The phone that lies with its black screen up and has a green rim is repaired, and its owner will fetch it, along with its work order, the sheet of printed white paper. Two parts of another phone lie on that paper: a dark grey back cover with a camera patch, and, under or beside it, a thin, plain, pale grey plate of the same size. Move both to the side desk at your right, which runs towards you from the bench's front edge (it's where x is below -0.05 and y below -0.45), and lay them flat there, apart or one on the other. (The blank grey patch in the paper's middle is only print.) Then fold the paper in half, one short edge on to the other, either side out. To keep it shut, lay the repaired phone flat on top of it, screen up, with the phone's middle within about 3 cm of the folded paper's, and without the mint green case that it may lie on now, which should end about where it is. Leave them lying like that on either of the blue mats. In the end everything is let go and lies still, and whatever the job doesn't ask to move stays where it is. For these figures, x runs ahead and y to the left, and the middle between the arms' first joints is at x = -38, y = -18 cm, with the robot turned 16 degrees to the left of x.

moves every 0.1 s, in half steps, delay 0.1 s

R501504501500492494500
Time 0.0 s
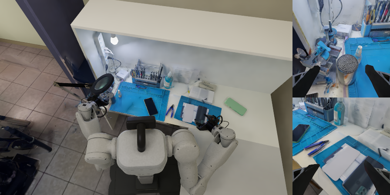C558 R588762373466555576591498542082e560747266 L414761415520557580597502475083e430759298

R503506506500484492500
R506512508500474486500e568466491
R509516511500466480500e586454493
R510526510497456475500
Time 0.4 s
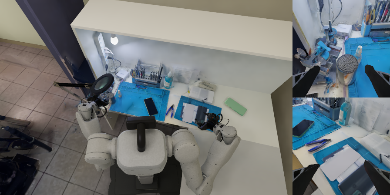C558 R589763375460557572583489555082e568744267 L414761415520557580597502475083e430759298

R511524514497450472500
R514524517498448470500e598442532
R514524520500448469500e598430535
R514530514497448466500
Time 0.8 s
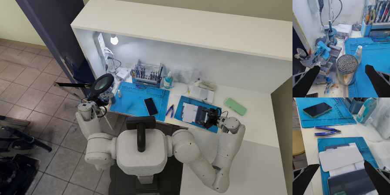C558 R591767378450567555553474580082e587734273 L414761415520557580597502475083e430759298

R513528516498446467500
R513524518498446470500e568428559
R516524518498446470500e567416561
R516528513497446466500
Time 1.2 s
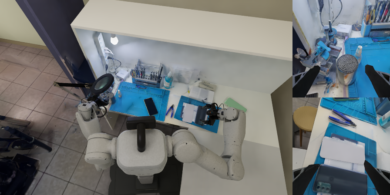C558 R593772382449579535510465593082e602721284 L414761415520557580597502475083e430759298

R516528513498448467500
R514522520500446469500e536418569
R517522520498446467500e530406575
R517526511497446466500
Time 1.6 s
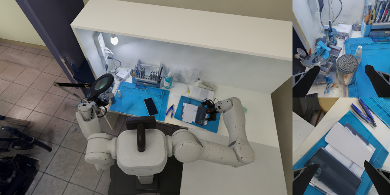C558 R596777386460590517465468588082e610705298 L414761415520557580597502475083e430759298

R517526511498446467500
R516524513498446467500
R517524508497446466500
R516526501496450467500
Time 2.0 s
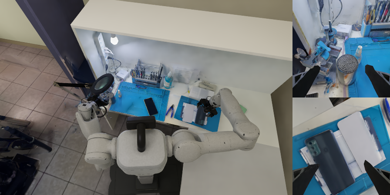C558 R599781390478598505427480566082e612685314 L414761415520557580597502475083e430759298

R508524503497454472500
R501518504499462479500
R497514503499468484500
R501526507500482492500
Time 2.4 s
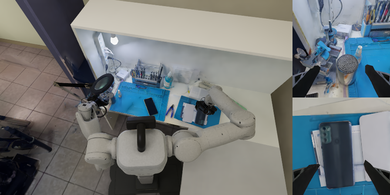C558 R602786391497600500408497540082e609678324 L414761415520557580597502475083e430759298

R504538510500492497500
R509544506
R506542503e483500537
R504526499e489498523
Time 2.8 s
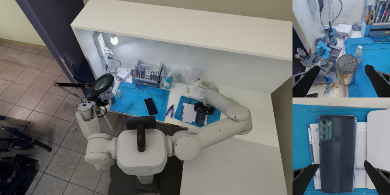C558 R602793393499600501406499534082e606678330 L414761415520557580597502475083e430759298

R507510496
hold
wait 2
R504502501
R506504500
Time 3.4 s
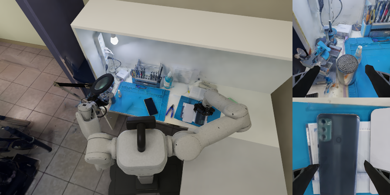C558 R602795393500600500406500534082e605678332 L414761415520557580597502475083e430759298

R506504497
R506504497
R506506497
R506506497e494494509
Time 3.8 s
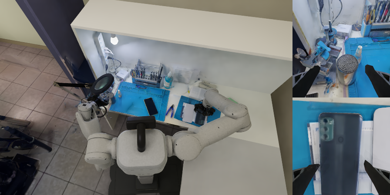C558 R603796392500600500406500534082e605678333 L414761415520557580597502475083e430759298

R504506499e494492511
R503504500
R501504501
R500506500
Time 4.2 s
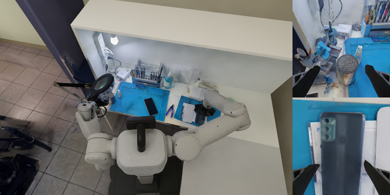C558 R604797392500600500406500534082e605677334 L414761415520557580597502475083e430759298

R500506500
R499506501
R499506501
R500506503
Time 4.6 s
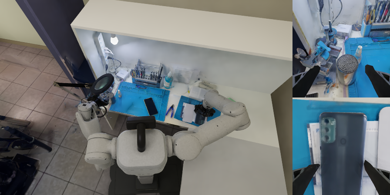C558 R604798392500600500406500534082e604677335 L414761415520557580597502475083e430759298

R500506503e493494513
R500504503e493494513
R501502499
R501504499
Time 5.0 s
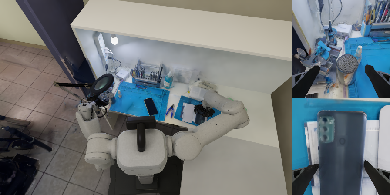C558 R604799392500600500406500534082e603677336 L414761415520557580597502475083e430759298

R501504499
R501504499
R500500500
hold
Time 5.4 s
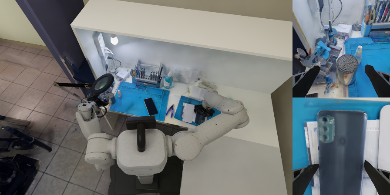C558 R604800392500600500406500534082e603677337 L414761415520557580597502475083e430759298

R500498500
R500496500
hold
R499498499500500500494
R497500497500500500494
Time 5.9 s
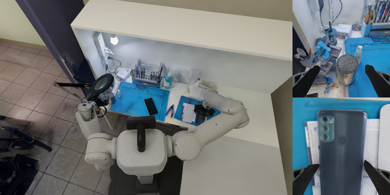C558 R604799392500600500406500534081e603677337 L414761415520557580597502475083e430759298

R499500499500500500488
R500500500500500500488
R500500500500500500488
R500500500500500500494
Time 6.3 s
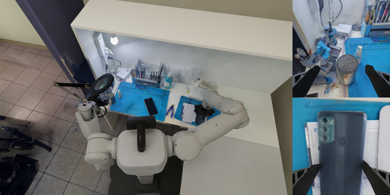C558 R604799392500600500406500534075e603677336 L414761415520557580597502475083e430759298

R500500500500500500494
R500500500500500500494
R500500500500500500504
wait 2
R501474496
R503450494
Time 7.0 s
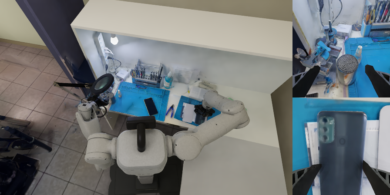C558 R604798392500600500406500534075e604677335 L414761415520557580597502475083e430759298

R511454469501510501500
R522468441501520501500
R531486407500526503500
R534492398503530503500
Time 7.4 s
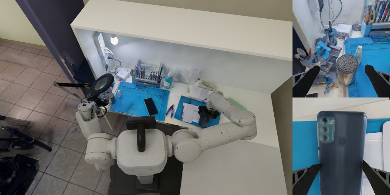C558 R609791382501600499410501543075e609675321 L414761415520557580597502475083e430759298

R539498381503534503500e482402465
R556496361500538500500e472392477
R562496358497536497500
R553498370496532499500
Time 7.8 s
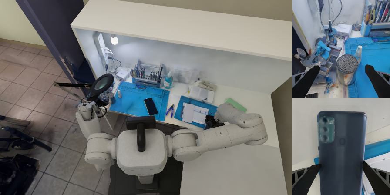C558 R617790360499600501422499563075e607662313 L414761415520557580597502475083e430759298

R549500377497532500500
R551500378499532499500
R544502391499530499500
R538506402497528500500
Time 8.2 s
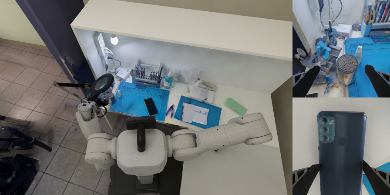C558 R627791336500600501439499579075e604654309 L414761415520557580597502475083e430759298

R527520436500518500500
R518532465500508497500
R506538486
R504538493
